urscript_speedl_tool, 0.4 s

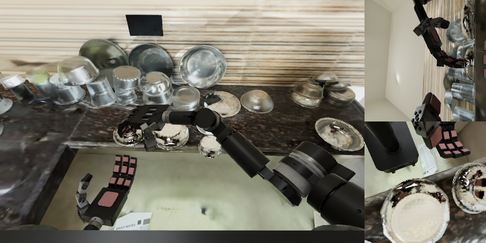R -155 616 424, -66 52 -55, -25 53 81, 116, tips -35 85 168, 63 208 225, 62 235 200, 58 254 168. L -325 639 304, -68 -13 72, -72 -1 -69, 117, tips -33 -91 164, 57 -218 211, 52 -243 185, 48 -261 153. Base. Camera 685, 0 75 66, 100 1 0

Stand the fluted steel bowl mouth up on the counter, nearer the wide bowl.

speedl(in_tool([-0.014, 0.006, 0.011, 0.00, 0.00, 0.01]), a=5) # right
rq_move(3) # right
set_thumb([0.000, 0.000, 0.000]) # right
set_index([0.003, -0.002, -0.002]) # right
set_middle([0.011, -0.004, -0.005]) # right
set_ring([0.004, -0.001, -0.001]) # right
speedl(in_tool([0.000, 0.000, 0.000, 0.00, 0.00, 0.00]), a=5) # left
rq_move(10) # left
set_thumb([0.000, 0.000, 0.000]) # left
set_index([0.000, 0.000, 0.000]) # left
set_middle([0.000, 0.000, 0.000]) # left
set_ring([0.000, 0.000, 0.000]) # left
set_base([0.000, 0.000, 0.000])
